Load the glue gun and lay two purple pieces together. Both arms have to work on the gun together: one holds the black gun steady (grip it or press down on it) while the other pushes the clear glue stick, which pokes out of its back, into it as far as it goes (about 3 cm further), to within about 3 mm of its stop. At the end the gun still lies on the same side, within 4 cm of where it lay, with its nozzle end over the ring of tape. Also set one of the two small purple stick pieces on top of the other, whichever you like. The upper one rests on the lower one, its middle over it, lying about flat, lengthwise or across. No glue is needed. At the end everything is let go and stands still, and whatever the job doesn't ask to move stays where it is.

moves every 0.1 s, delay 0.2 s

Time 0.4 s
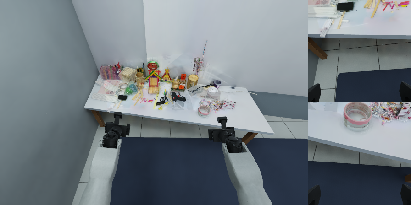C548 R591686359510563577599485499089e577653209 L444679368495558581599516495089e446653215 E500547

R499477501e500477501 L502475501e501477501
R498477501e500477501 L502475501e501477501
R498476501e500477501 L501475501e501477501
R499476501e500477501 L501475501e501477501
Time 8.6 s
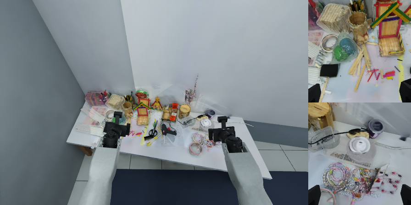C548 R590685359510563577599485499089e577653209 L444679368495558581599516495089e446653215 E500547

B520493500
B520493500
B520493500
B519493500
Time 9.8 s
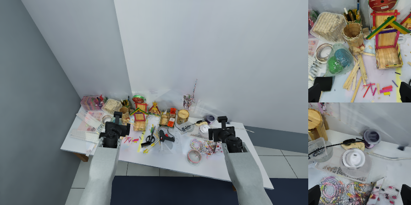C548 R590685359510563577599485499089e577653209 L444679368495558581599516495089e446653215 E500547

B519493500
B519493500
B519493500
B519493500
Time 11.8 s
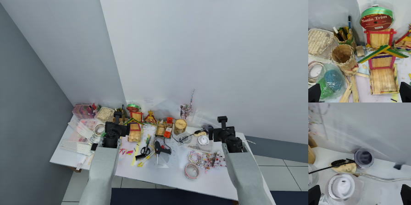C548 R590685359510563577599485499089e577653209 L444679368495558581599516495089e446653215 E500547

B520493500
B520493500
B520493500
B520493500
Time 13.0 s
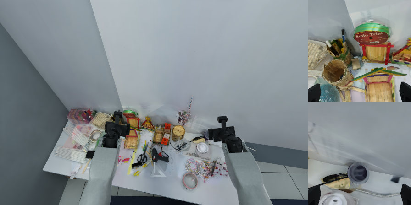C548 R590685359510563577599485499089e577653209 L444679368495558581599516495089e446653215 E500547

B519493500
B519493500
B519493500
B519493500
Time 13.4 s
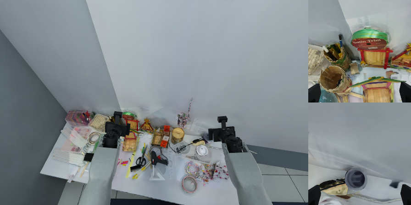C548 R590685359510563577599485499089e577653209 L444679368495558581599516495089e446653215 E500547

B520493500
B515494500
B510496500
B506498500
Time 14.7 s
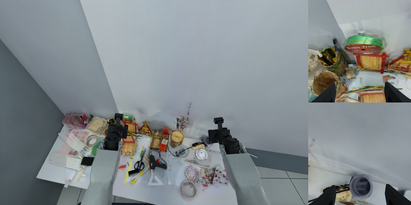C548 R583687358503564577599487506047e578653207 L447681364495559581599515495047e448653212 E500547

R476510486498490499476 L522516476498500498500
R471511486497489500500 L522517475
R470512486498489500500 L523517474498499499500
R474511487498489500500 L524517475498500498500
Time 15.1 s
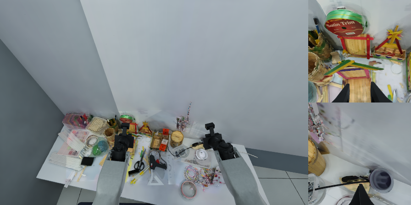C548 R571693352493567574597488521000e582652204 L455689354497561579599512495024e453653202 E500547

R473512487498489500500 L524519475498500498500
R473512487498489500500 L523518475498500499500
R474512487497490500500 L522518475498499499500
R473513487497490500500 L524519475498500498500
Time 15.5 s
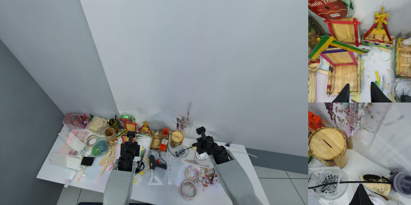C548 R559697348481569570593489536000e585652203 L464696344498563577599510495024e458652194 E500547

R473513488498489499500 L523520476498500498500e502495483
R473512490498489500500 L521520477e498495485
R474512491498490500500 L521522477497500499500
R474512491498490500500 L519523476497500499500
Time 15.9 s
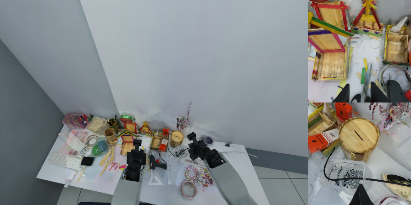C548 R546704342470572563586492550000e588651203 L473703335499564576600507495024e462650187 E500547

R473513490498489500500 L520521477
R472514490498489500500 L523522478498500498500
R474514492498490499500 L524524478497500498500e500496491
R475514493498490500500 L522523480497499499500e497497494
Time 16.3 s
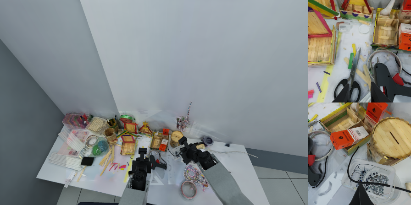C548 R534709338461573556578495562000e589651206 L480712327500566575600505495024e463649182 E500547

R473515493498489500500 L521524482498500499500
R486508498499494500500e497499510 L508516489e493498498
R496501501e498499504 L502507494e485500501
R491505500500496500500 L508509494499501499500
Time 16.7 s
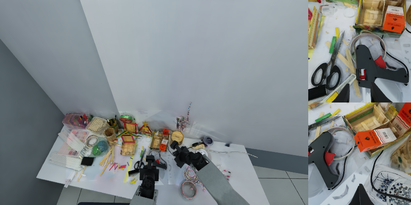C548 R523716334453575547569497573000e589651210 L488721319501569573600503495024e463648180 E500547

R489505498500496500500e498499507 L504507496e489500502
R484508496498494500500 L509511494
R490505499499496500500 L509508495
R494501502e497499505 L502505497e492500503
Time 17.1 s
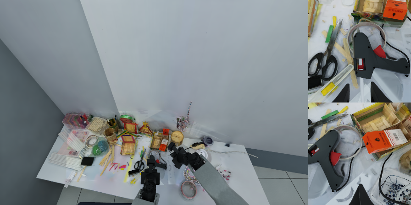C548 R520719333451575544565497576000e588651213 L491725316502570571600502496024e460648180 E500547

R491504501500497500500 L504508498499500500500
R491503499499497501500e496499506 L504505500e489501507
R489505499499496501500 L503508500
R490506500500496500500 L503509500
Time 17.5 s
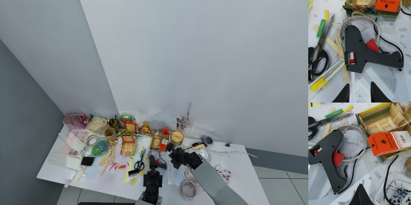C548 R518722333450576541562498579000e587651215 L493729314502571571600502495024e458649181 E500547

R491502502500497500500e496499507 L503507500e494500506
R492502501499497501500 L505506499
R492503500499497501500 L505505500500500499500
R493504500 L502504501
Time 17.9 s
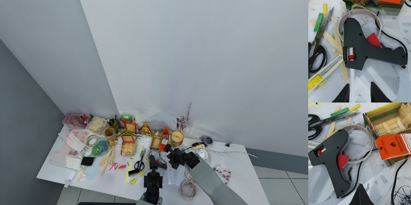C548 R515724333448576538558499581000e586651217 L495733313502571570600502495024e457649183 E500547

R494501500e497499503 L500503501e495500505
R493501499500498500500 L502502500
R493502500500497500500 L503502502
R493502501 L502505501499500500500
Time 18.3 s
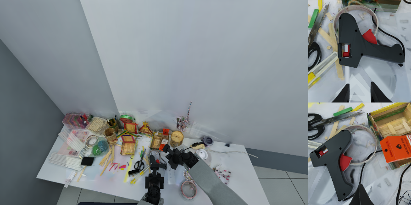C548 R513726333447576537557500582000e586651219 L496735313502571570600501496024e456650184 E500547

R493501501500498501500 L503505499
R494500500 L503501501
R496498500 L503498501
R498497500 L502498501
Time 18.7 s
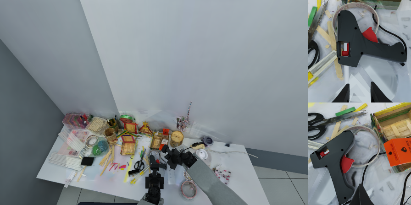C548 R512727333446576535555500584000e585651221 L495737313502571570600501496024e456650185 E500547

R498497500 L502498501
R498498500 L502498501
R498498500 L502498500
R498498500 L501498500
R498498500 L501498500
R499498500
hold
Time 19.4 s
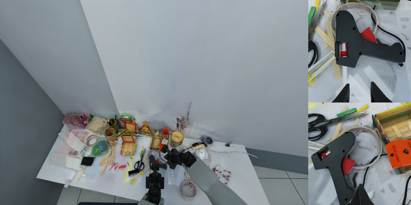C548 R511727333445576535554500584000e585651221 L496737313502571570600501496024e456650186 E500547

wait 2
R491504499500499500500 L499501499
R483510497500498500500 L497503498
R476513495 L495504496
R475513495500498500500 L494504496
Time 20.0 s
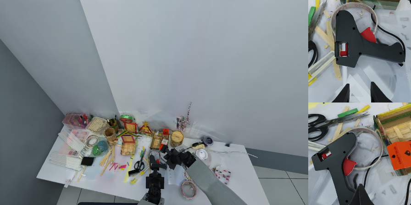C548 R510729333445576534553500585000e583651222 L496737313502571570600501496024e456650186 E500547

R479514496 L494504496500499500500
R482515497500498500500 L493505496
R487517496 L494506496
R492517495500499499500 L494505495500499500500
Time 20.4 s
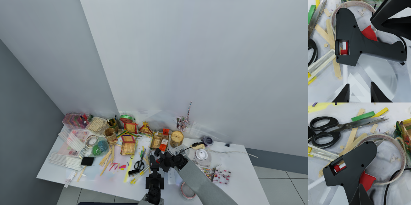C548 R500735330443576532550501587000e577652224 L496738313502571570600501496024e456650186 E500547

R496513496 L494504496
R499508497 L494504496
R502504499 L493505496
R503503499 L492505496500498500500
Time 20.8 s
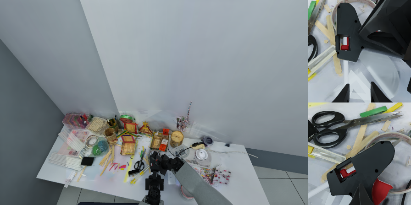C548 R496741328443577530549502587000e573652225 L495740311502571571600501497024e456650185 E500547

R504503498 L491506495
R504503498 L492506494
R504504497 L493506495
R505504497 L493505495
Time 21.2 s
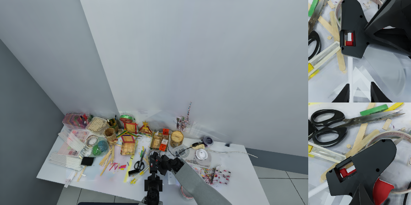C548 R497742328443576531549501587000e573652225 L493742310501571571600501498024e456650185 E500547

R505504497 L492505496500498500500
R505505496 L493504497
R505506495 L495502497
R506506495 L497500498
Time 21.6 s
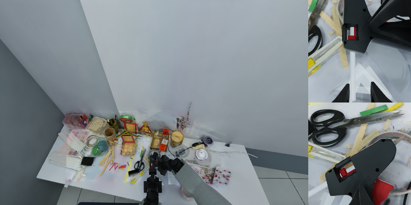C548 R497742328443576531549501587000e573652225 L492743309500571571600501499024e455650184 E500547

R505505496 L497500499
R505505496 L497500499
R505505496 L497499499
R505505496 L497499500
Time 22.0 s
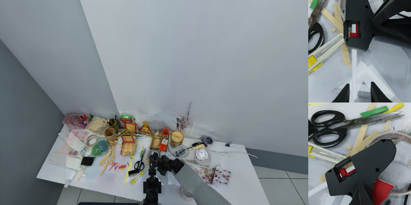C548 R496742328442575532548500588000e573652225 L492744309500571571600501499024e455650184 E500547

R505505496 L498500499
R504504496
R504503497
R503503497
R503503497
R503503497
R503502497
R503502498
R503502497
R503502497
R503502498
R503502497
R503502497
R503502497
R503502497 L496502500
R503502497 L493506500
R503502498 L494508500
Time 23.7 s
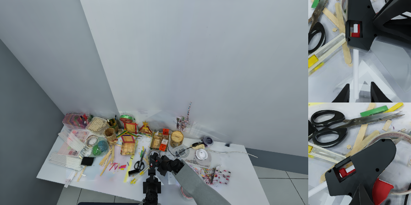C548 R496742328442575532549500587000e573652225 L491744309500571571600500500024e455650184 E500547

R503502497 L496508501
R503502497 L499506502
R502502497 L501503504
R503502498 L501500503500501500482
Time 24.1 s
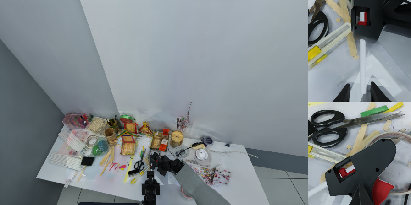C548 R496742328442575532549500587000e573652225 L489748307499571570600501500024e455650185 E500547

R503502498 L501498503500501500482
R503502497 L501498502500501500493
R503502497 L501498502
R503502498 L501498501
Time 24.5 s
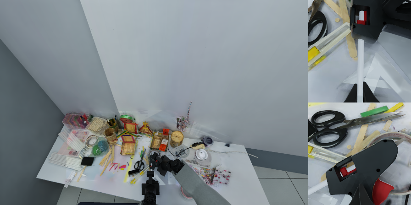C548 R496742328442575532549500587000e573652225 L489749308500571570600500500006e455650186 E500547

R503502498 L501498502
R503502498 L500497505
R503502498 L499496509
R503502498 L499496512
R503502498 L499496513500500500507
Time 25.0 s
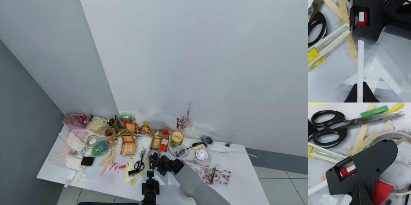C548 R496742328442575532549500587000e573652225 L489749308500571570600501499006e455650186 E500547

R503502498 L500496509
R503502498 L500496508
R503502498 L499497508
R503502498 L499497508
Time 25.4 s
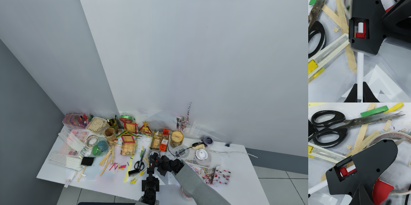C548 R496742328442575532549500587000e573652225 L489749312500572570600501499006e455651189 E500547

R503502498 L499497509
R503502498 L499497509
R503502498 L499496508
R503502498 L499496507
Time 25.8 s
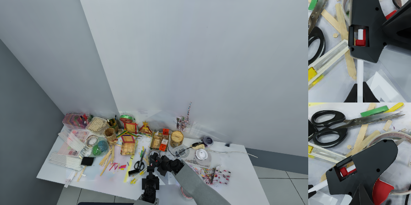C548 R496742328442575532549500587000e573652225 L489748314500572570600501498006e455651190 E500547

R503502498 L499496505
R503501499 L499496504
R503501499 L498497504
R503502498 L498497503
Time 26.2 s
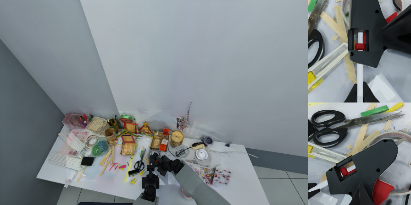C548 R496742328442575532549500587000e573652224 L489749315501572569600501498006e455651191 E500547

R502501498 L498497504
R503501499 L499497504
R503501499 L499497503
R503501499 L498497503
R502501499 L498497503
R502501499 L499497502
R503501498 L499497502
R502501499 L499497502
R502501499 L499497502
R502501499 L499497501
R502501499 L499497501
R502501499 L500497501
R503501498 L500498501
R502501499 L500498501
R503501499 L499498501
R503501499 L499498501
R502501499 L500498501
R503501499 L500498501
R502501499 L500498501
R502501498 L500498500501500500525
R502501499 L500499499501500500525
R502501499 L498489492499500500516
R503501498 L498482481497501500500
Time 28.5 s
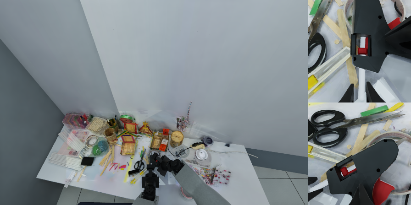C548 R496742328442575532549500587000e573652224 L488747317500570571600500500021e455651191 E500547

R499495504 L490479480492501499500
R495489509 L480485480487500499500
R499476508 L473489487483498498500
R502462505 L473489494481498498500
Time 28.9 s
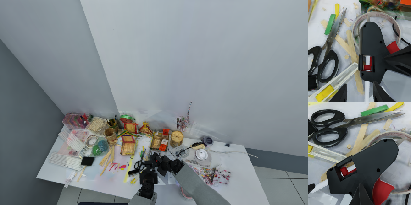C548 R496742328443576532549501587000e574652224 L485737318499572569600500501029e453650188 E500547

R510456500503499503500 L475492499481497497500
R514456498503498504500 L476494503481497496500
R511470502503499503500 L489500500488499497500
R515474501503500502540 L491503501487499497500
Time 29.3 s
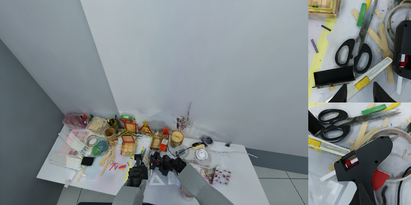C548 R500734325445578530549501587000e579652220 L470731319496587550600501507029e451651191 E500547

R518472496502500503540 L487506501483499496500
R508474497502499504531 L491508498486499497500e491501521
R514480498502499502510 L488505506489499498500e463498528
R514480498503499502500 L488509503487500497500
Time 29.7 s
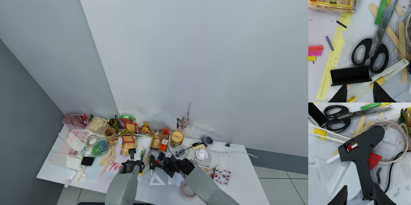C548 R508728321445578530549501587034e587651215 L463730323496594534599500512029e451652200 E500547

R512476499503499503500 L480512502486500499500e439490538
R507481502503499503500 L478509500490501501500e453490528
R503483502502499503500 L481506502492500501500e468491524
R502482503502499504500 L486509499492500500500
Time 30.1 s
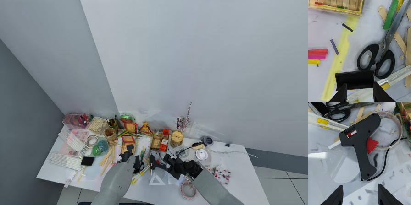C548 R515725318446579531549500587038e593650210 L460731326499598522599498514029e437651212 E500547

R502483502502499504500 L497512496492501498500
R503483504503499503500 L501512494492501498500e486493516
R501484505503499503500 L500511492493501499500e484493515
R499483505503499503500 L493509495494501500500
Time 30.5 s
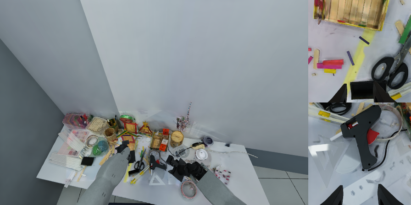C548 R519725316446579530549501587038e597649208 L454731331498599516599499517029e429649221 E500547

R499483505503499504500 L490508497494500500500
R500483505503499504500 L495509495493500499500e487492514
R498484506503499503500 L500509492495501499500e483491511
R494485507503499503500 L497507492497502500500
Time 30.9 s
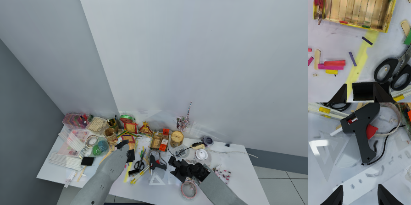C548 R522724314446579530549501587038e599648206 L452733332498599510598500518029e425647227 E500547

R492484508503499503500 L497506491
R492485508503499503500 L499508488497501500500
R491485508503499504500 L502509487497501500500
R492485508502499504500 L503509486497501499500
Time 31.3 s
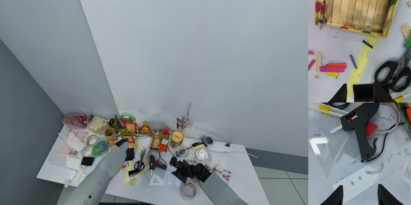C548 R523724314446579530549500587038e600648206 L452732334498600509599501517029e421645230 E500547

R494488507502499503500 L502507489
R497493504 L501504493
R498495503 L501501497
R499496502 L502499499
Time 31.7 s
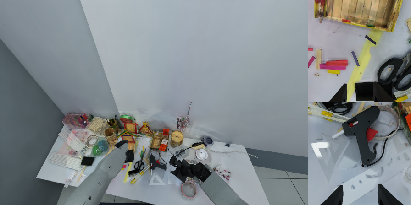C548 R521722314444577531549500587038e600648206 L451734331497600507598501517029e421645230 E500547

R499497501
R499498501
hold
hold
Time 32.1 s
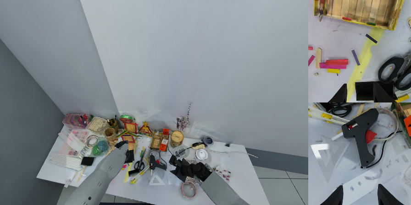C548 R521721315444577531548500587038e600648206 L451734331498600507598501517029e421645229 E500547

hold
hold
L499504500500494500487
L498510501501487501487
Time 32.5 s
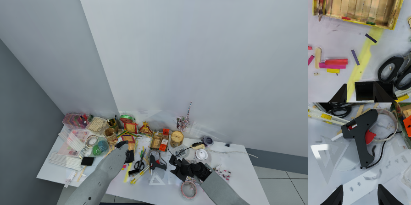C548 R521721315444577531548500588038e600648206 L451734331498600507599501517029e422645229 E500547

L500515500501483501493e509502502
L503516498501483500500e506500503
L499514500501484500500
L494510503501485502500
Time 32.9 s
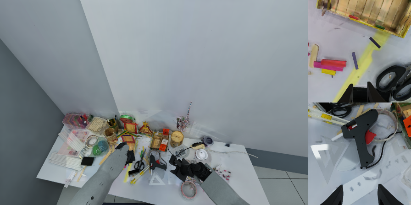C548 R521721315444577531548500588038e600648206 L452739330497600507594500533016e425647229 E500547

L497505503501490501500
L503506500500496500500
L502506501
L499507501
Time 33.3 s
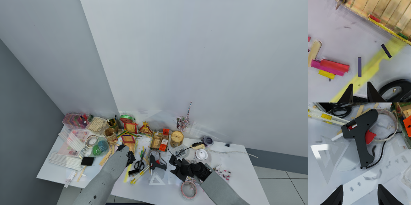C548 R521721315444577531548500588038e600648206 L450743330494600508588501548016e428648229 E500547

L499505503e496496506
L499504504e495496506
L498503504
L494500503
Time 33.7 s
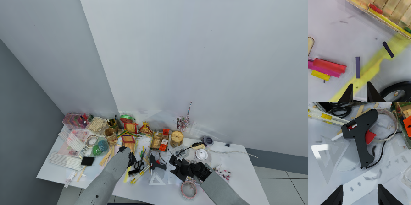C548 R521721315444577531548500588038e600648206 L452747329495600507588501548016e429648230 E500547

L495498503
L497498503
L497498503
L497497503
